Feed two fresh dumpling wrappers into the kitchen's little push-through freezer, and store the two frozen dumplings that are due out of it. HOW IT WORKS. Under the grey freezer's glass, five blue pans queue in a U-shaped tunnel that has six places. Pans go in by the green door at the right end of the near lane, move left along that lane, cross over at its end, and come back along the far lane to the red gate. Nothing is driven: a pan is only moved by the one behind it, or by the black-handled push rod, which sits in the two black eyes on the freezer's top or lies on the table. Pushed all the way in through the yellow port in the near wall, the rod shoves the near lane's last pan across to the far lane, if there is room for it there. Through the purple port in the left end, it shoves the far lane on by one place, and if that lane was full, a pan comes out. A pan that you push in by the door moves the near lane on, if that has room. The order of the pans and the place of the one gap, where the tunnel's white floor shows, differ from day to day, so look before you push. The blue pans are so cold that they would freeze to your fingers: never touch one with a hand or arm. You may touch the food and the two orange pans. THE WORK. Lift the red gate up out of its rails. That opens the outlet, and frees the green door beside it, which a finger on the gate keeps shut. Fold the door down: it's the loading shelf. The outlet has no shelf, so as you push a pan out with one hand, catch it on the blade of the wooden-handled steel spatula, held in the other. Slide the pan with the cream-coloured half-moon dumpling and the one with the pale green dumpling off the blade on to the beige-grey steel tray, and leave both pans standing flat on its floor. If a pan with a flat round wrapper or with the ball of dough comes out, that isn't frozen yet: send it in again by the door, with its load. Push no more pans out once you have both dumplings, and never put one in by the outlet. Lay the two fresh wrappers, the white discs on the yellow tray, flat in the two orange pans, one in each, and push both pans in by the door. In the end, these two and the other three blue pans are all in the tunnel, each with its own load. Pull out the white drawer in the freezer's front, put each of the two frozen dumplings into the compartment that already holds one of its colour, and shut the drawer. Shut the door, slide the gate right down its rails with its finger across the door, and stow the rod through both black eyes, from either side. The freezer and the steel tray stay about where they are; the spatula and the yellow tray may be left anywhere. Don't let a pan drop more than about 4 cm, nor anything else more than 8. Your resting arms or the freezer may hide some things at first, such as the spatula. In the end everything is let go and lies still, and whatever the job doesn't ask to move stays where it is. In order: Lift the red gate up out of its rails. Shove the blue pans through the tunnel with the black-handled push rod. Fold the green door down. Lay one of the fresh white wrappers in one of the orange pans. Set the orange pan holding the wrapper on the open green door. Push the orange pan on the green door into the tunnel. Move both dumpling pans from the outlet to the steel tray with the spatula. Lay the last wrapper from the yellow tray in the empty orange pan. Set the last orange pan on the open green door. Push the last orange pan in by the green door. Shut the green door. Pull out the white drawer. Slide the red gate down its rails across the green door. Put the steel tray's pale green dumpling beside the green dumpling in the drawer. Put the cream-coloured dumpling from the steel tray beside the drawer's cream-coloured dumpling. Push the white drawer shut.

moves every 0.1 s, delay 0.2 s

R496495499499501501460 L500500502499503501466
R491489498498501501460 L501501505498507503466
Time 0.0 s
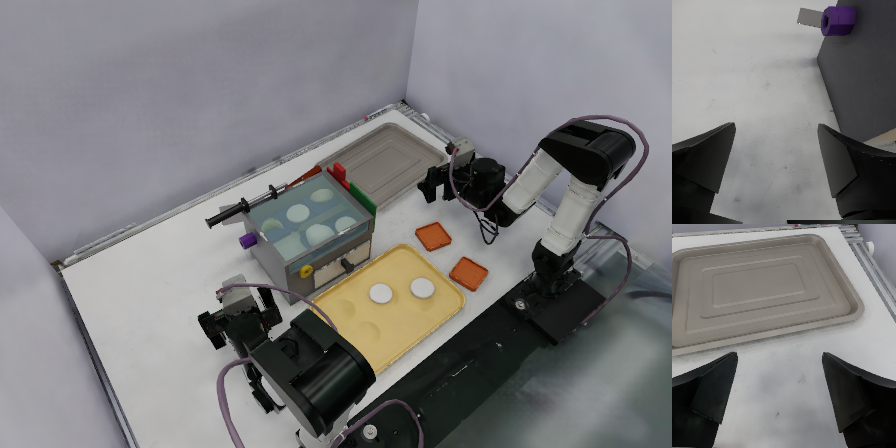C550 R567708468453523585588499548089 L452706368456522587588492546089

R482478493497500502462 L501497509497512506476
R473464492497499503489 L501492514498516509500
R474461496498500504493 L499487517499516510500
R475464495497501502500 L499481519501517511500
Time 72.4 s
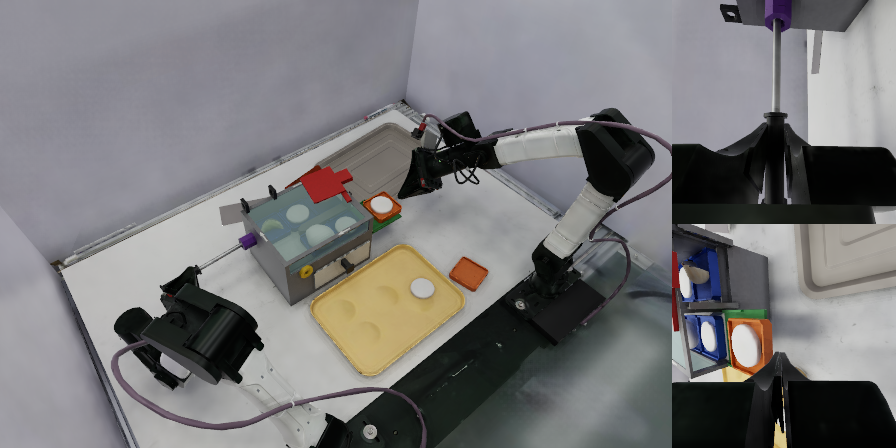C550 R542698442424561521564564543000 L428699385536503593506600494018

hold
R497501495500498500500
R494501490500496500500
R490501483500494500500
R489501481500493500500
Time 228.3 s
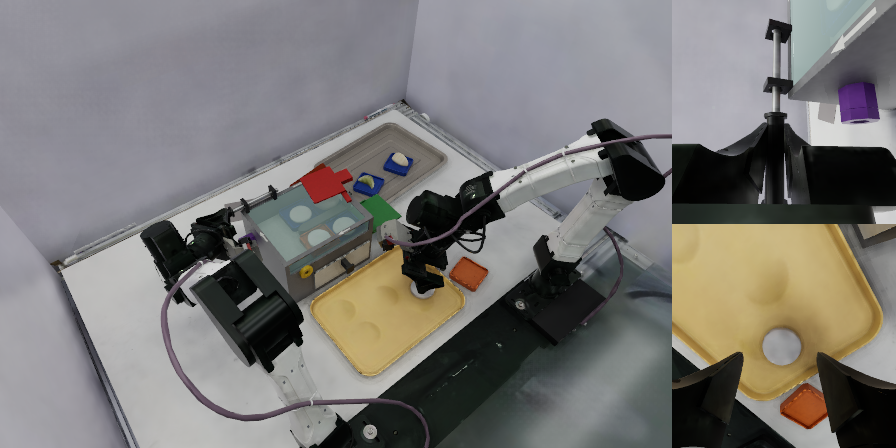C550 R549712390456590501501500600078 L444683412548513587519595475018

R517507501500501494500
R517507501500501494500
R516507501500501494500
R516507501500501494500
R514506501500501495500
R512505501501501496500
R511505501501501496500
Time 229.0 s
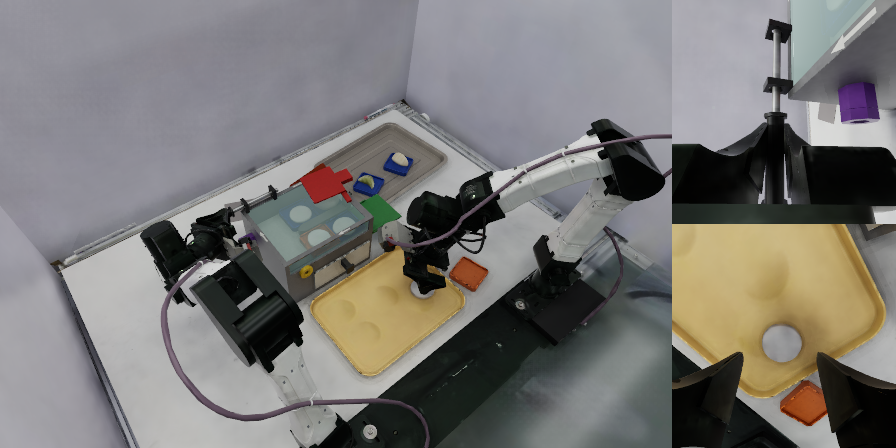C550 R550712390457591501501500600078 L444683412548513587519595475018

R511505501501501496500
R511504501501501496500
R510504501501501497500
R510504501501501497500
R510504501501501497500
R510504501501501497500
R509504501501501497500
R508503501500501497500
R505501501
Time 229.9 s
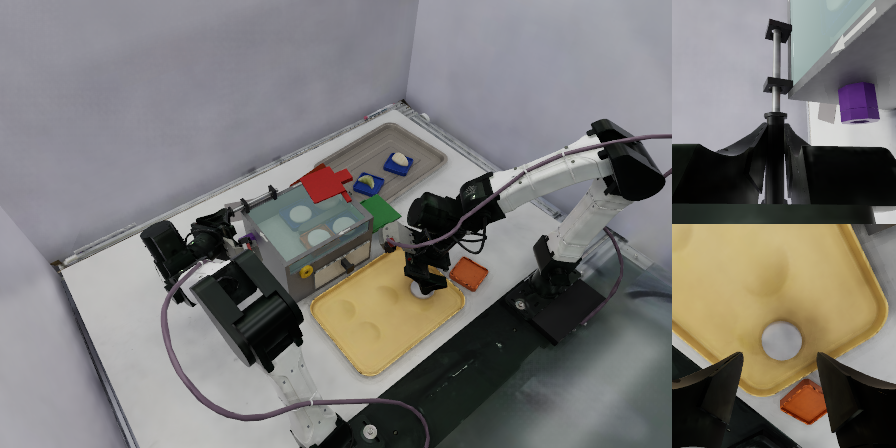C550 R552713390459591501501500600078 L444683412548513587519595475018

R504501501
R503500501
R503500501
R503500501
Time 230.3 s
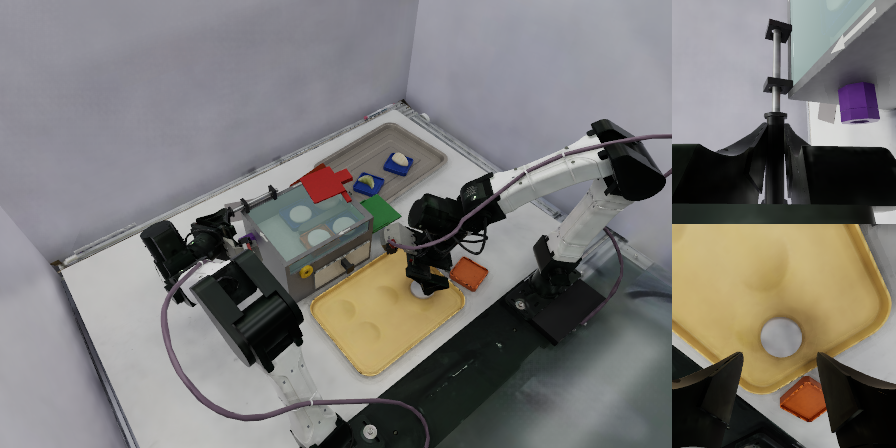C550 R553714390460592501502499600078 L444683412548513587519595475018

R503500501
R502500501
R502500501
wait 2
R500507500 L504500503
R499513500 L507500506500498500490
R499521500 L511500509
R496526501 L517500512
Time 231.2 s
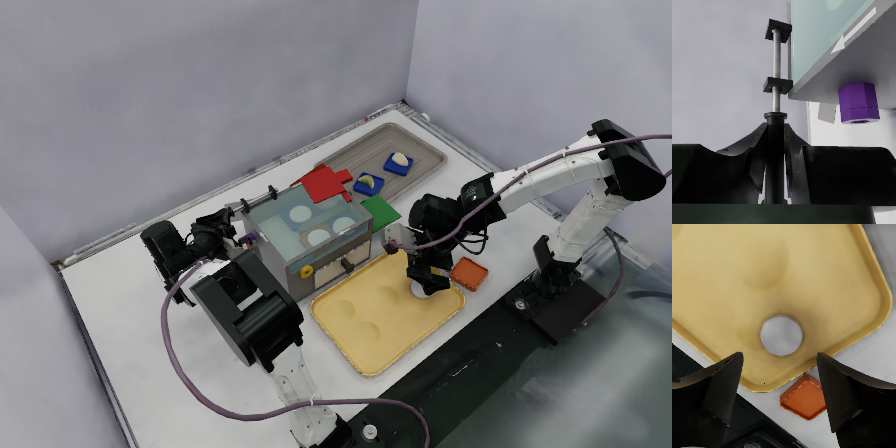C550 R554714390461592501502499600078 L444683412548513587519595475018

R493528500 L516500513
R491527500 L513500511
R489520500500501504500 L507501505500498500521
R488514501500501505500 L503501501500499500521
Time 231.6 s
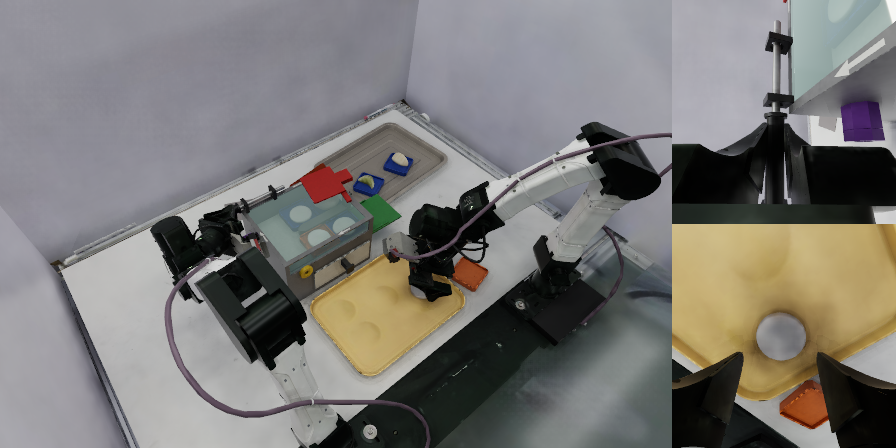C550 R556721390464593501502499600078 L448683415549513586519595475018

R489506501500501504500 L502501500500499500520
R490501501500500503500 L504502499
R492501500 L505501492499500499513
R493501500 L507501485499501499513
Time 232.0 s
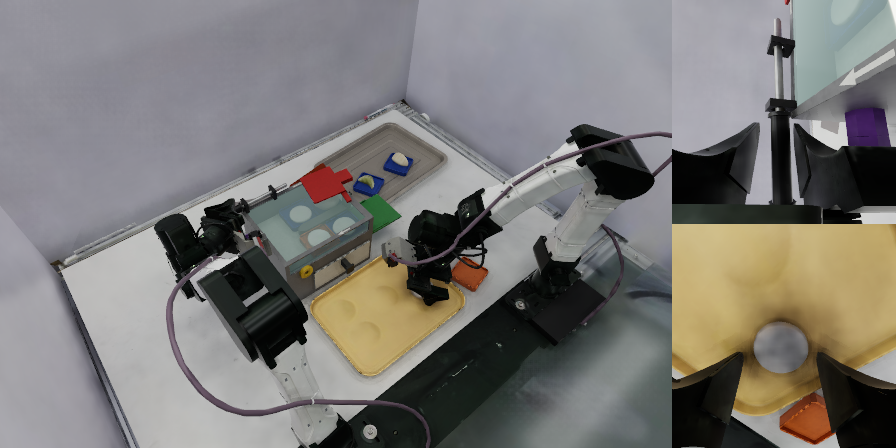C550 R555725390462593501502500600078 L449682416548513587518595476038

R493501500 L508498475499501499509
R493501500 L510494469
R493501500 L508487469
R493501501 L508484472
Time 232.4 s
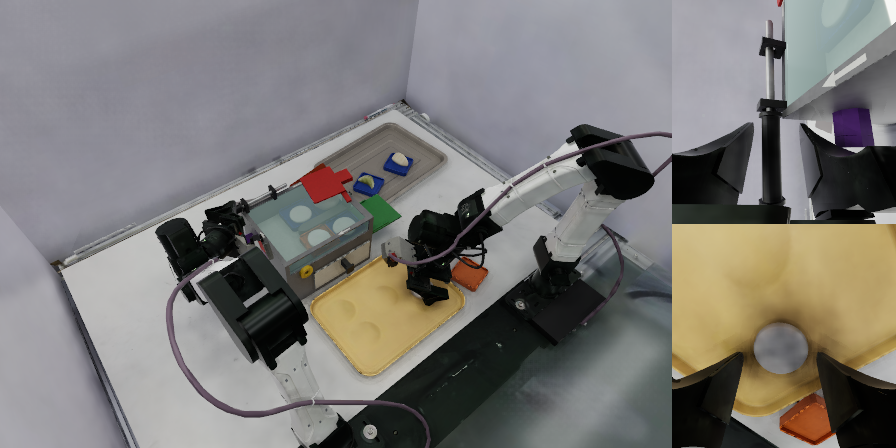C550 R555725390462592501502500600078 L450684413548514586519595474050

R493501501 L510489476
R493501500 L511495478499503497500
R493501500 L511498479499503497500
R493501500 L510498483499502497500
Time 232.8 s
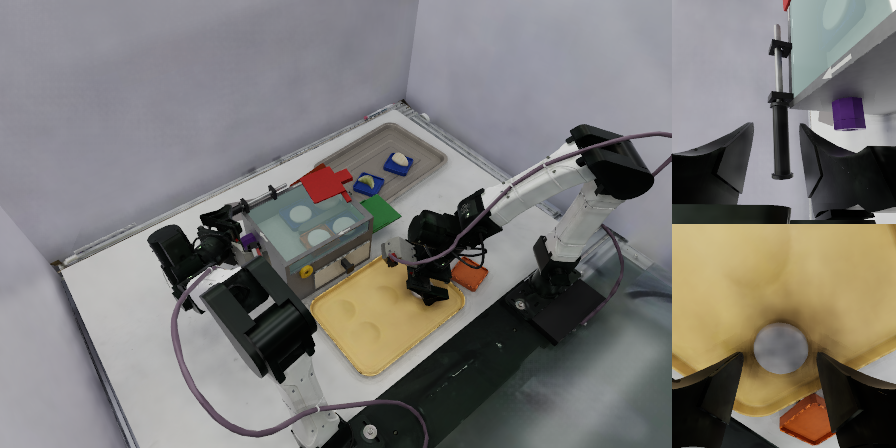C550 R555725390462592501502500600078 L449680407547514587517595476050

R493501500 L510497484499502498500
R493501500 L510496485
R494501500 L510495486
R495501500 L508496490
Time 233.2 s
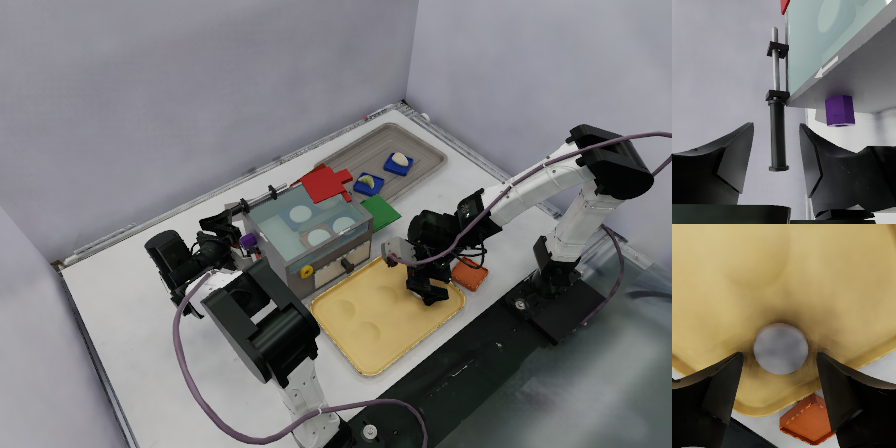C550 R555725390462592501502499600078 L450680404548514587518595475050

R494501500 L506498494500500498500
R494501500 L506499496
R494501500 L506499496
R494501500 L506499495
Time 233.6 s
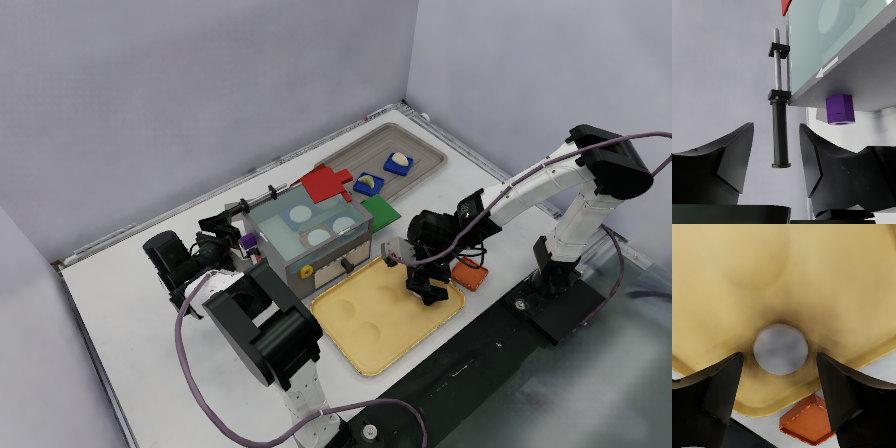C550 R555725390462592501502499600078 L450679403548514587517595475050

R494501500 L506500495
R494501500 L506501495498500497500
R495501500 L506501495498501497500
R494501500 L506501494498500497500
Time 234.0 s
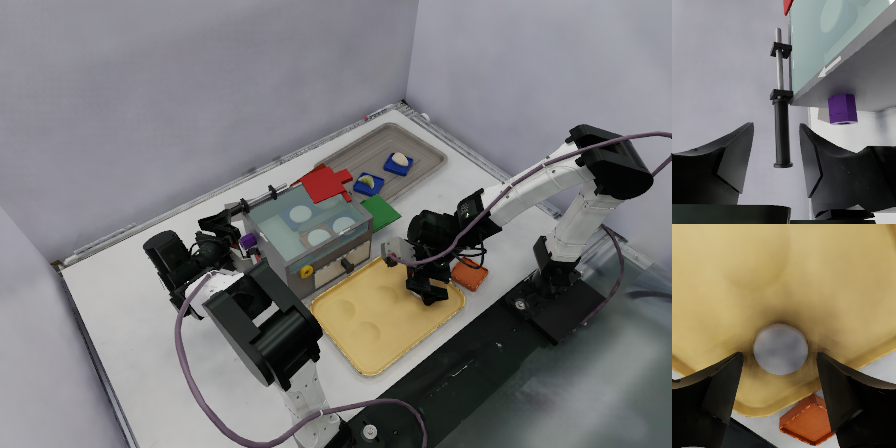C550 R555725390462592501502499600078 L449679403548513587517596476050

R495501500 L506501495498500497500
R495501500 L506500495
R495501500 L506500495
R494501500 L505500495
R494501500 L506500495
R495501500 L506500495
R494501500500500502462 L505500495
R494501500500500502462 L505500495
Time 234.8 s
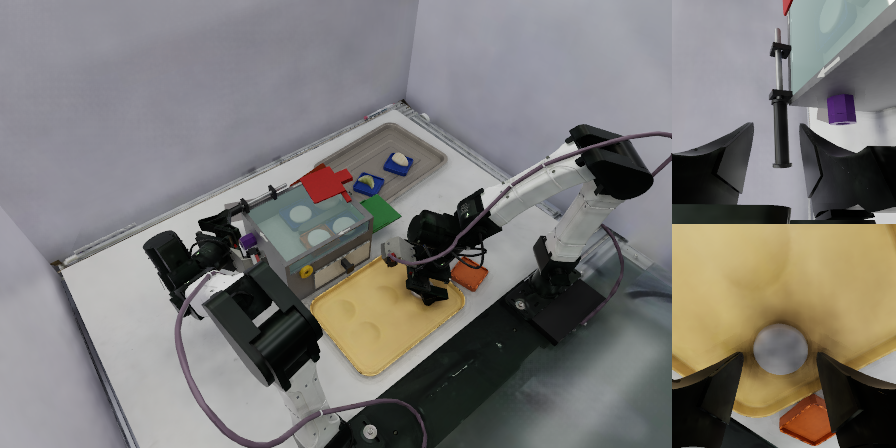C550 R555725390462592501502499600078 L449679403548513587517595476050

R496501500500500501472 L505500495
R498501499499500500493 L506500495
R498501499499500500493 L506500495
R498501498499500500493 L506500495
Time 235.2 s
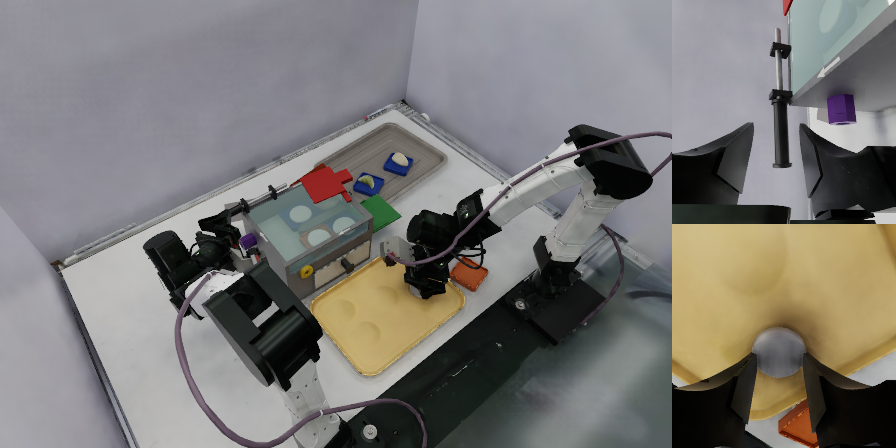C550 R554725391461592502502498600047 L449679403548513587517595476050

R498501498 L505500495
R498501498 L505500495
R498492499 L505500495
R499483499 L505500495
R501469501499502500490 L505500495
R502456502500505501490 L506500495
R517460507500512500490 L506500495
R533471512501519499504 L506500495
R535487511501516496500 L505499495
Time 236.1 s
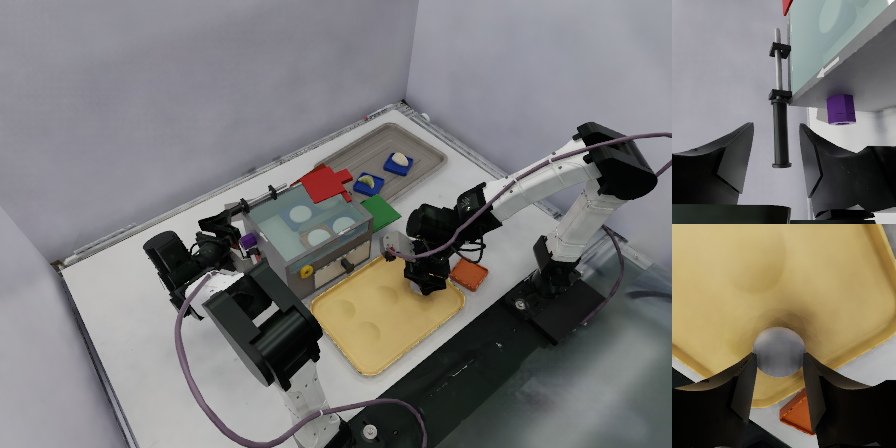C550 R553718391460592503504499600047 L450679403548514587517595476050

R541499513501520494490 L505499495
R545505514500522494490 L505499495
R551507517500526494490 L505499496
R552503518501529496504 L506499496
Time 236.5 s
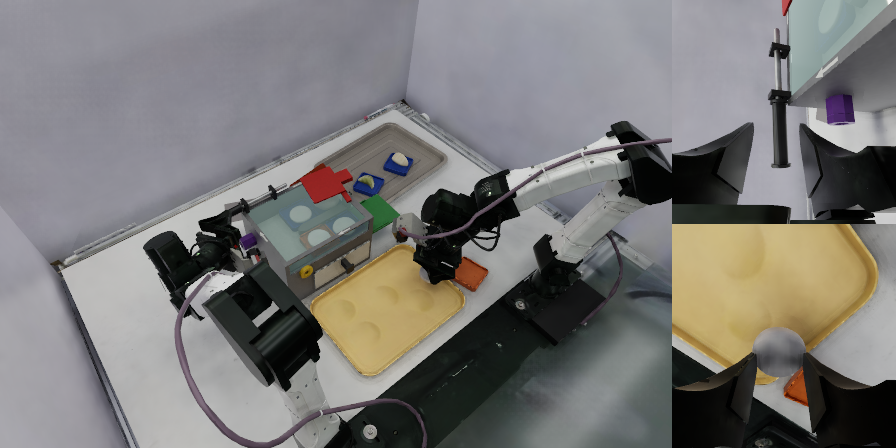C550 R559712393460591508519500598047 L450679403548514587517595476050

R547501516501528497500 L505499496
R544503514501526497490 L505499495
R539505512501521496490 L505499495
R535505511501518495490 L505499495
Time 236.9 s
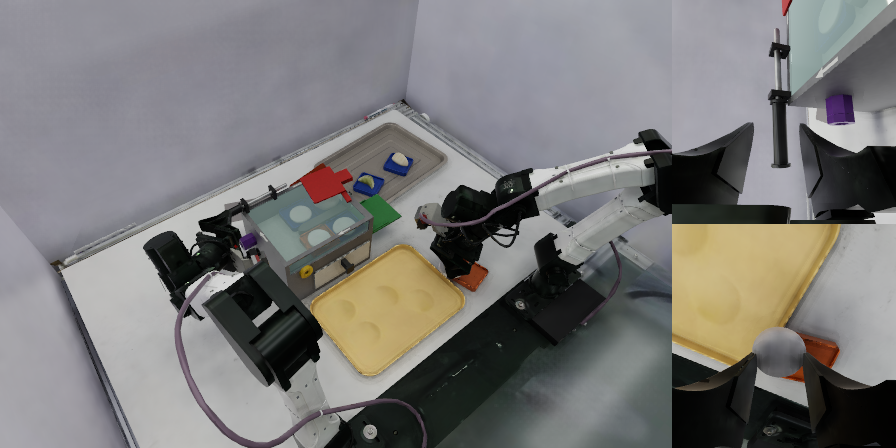C550 R570712397463591517543500590047 L450679403548514587518595476050

R530505509501515495504 L505499495
R528505508501513495500 L505499495
R524505506502510495490 L505499496
R522505505501509496490 L506499496
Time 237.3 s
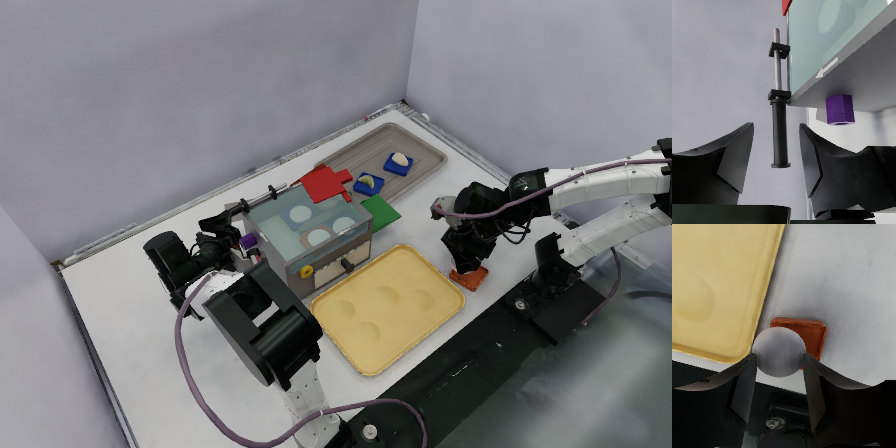C550 R577712400467591523557501582047 L450679403548514587518595475050

R521504505501508496490 L505499496
R516504504501505497504 L505499495
R510502502501502497500 L505499495
R506502501501500498490 L505499495
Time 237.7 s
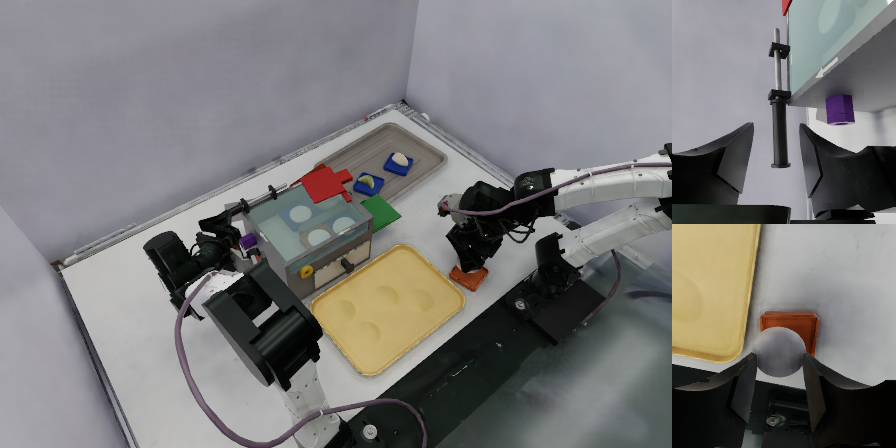C550 R580712401468592525563501577047 L450679403548514587518595475050

R506503501 L505499496
R506502501 L505499495
R506502501501500498504 L505499496
R506502501 L505499496
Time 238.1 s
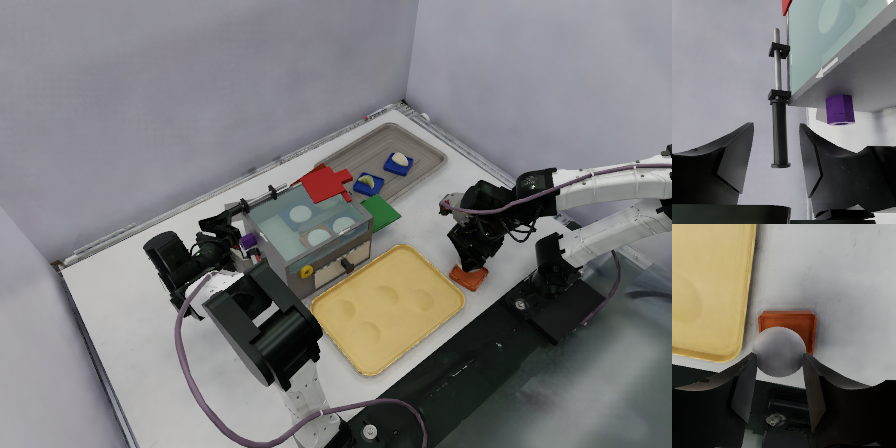C550 R580712401468591525564501577047 L450679403548514587518595475050

R506502501501500498490 L505499496
R506502501 L505499495
R506502501 L505499495
R506503501501500498504 L505499496
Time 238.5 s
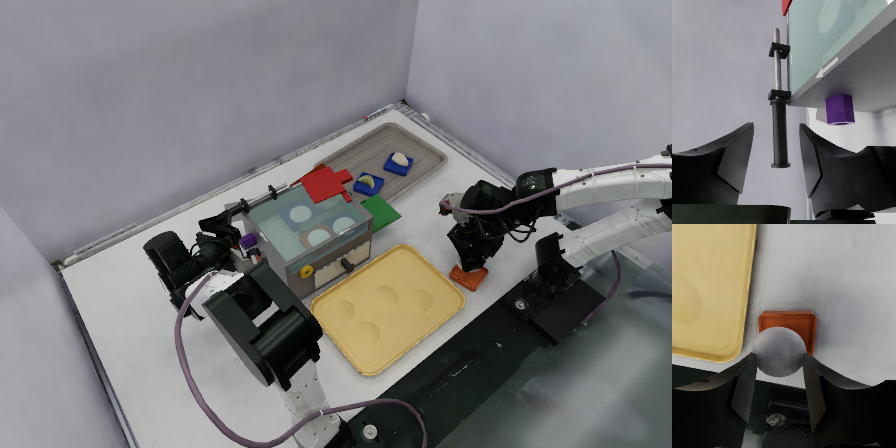C550 R580712401468591525564501577047 L450679403548514587518595475050

R506503501 L504499497
R505502501501500498490 L504500497
R505501501 L504500497
R504501501 L504500497
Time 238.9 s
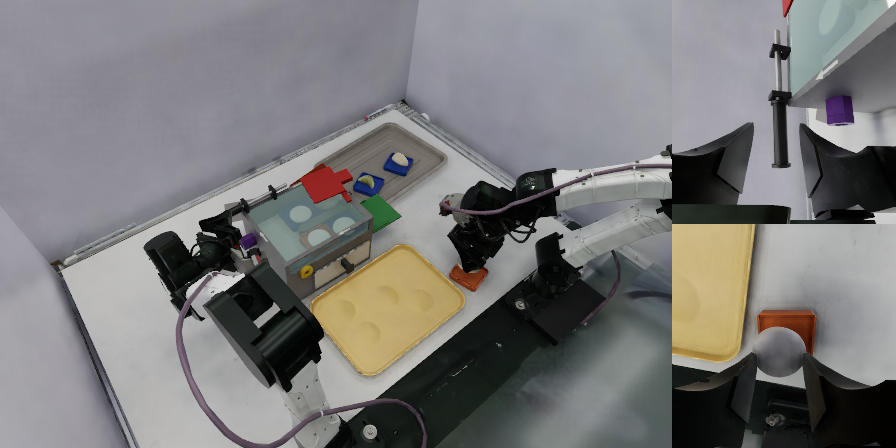C550 R581713401469592525564501577047 L450679402548514587518595475050

R504501501501500498504 L503500497
R504501501 L503500497
R504501501501500498490 L503500497
R504501501 L504500497
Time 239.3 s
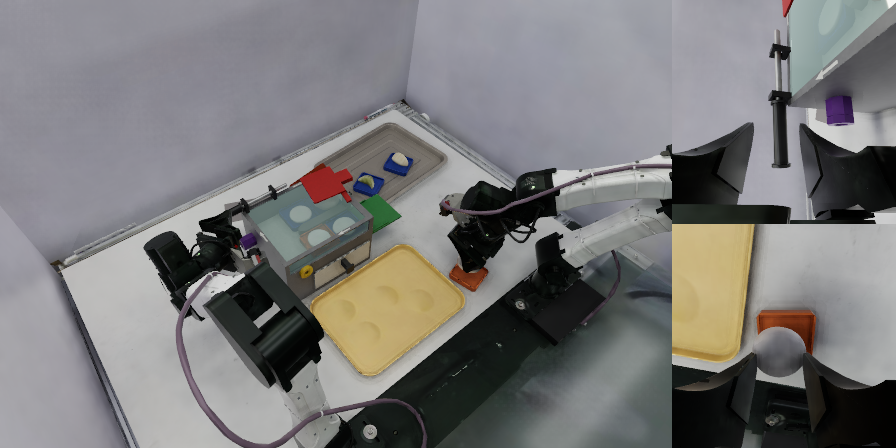C550 R581713401469592525564501577047 L450679402548514587518595475050

R504501501 L504500497
R504501501501500499504 L504500497
R502501501 L503500497
R501501500500500500490 L503500497
